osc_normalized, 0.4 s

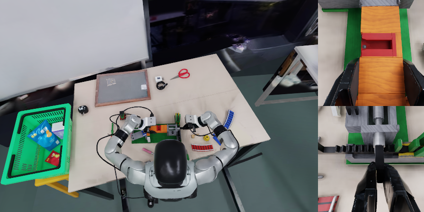R 298 -100 76, -4 70 -71, 100 1 -4, 10. L 294 76 73, 1 -70 -71, -100 -1 0, 44. Camera -153 31 1095, 51 2 -86, -1 -100 -2

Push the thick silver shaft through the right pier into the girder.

[0.003, 0.000, 0.001, 0.002, -0.004, -0.001, 1.00, 0.001, 0.003, 0.000, -0.003, 0.004, 0.000, 1.00]
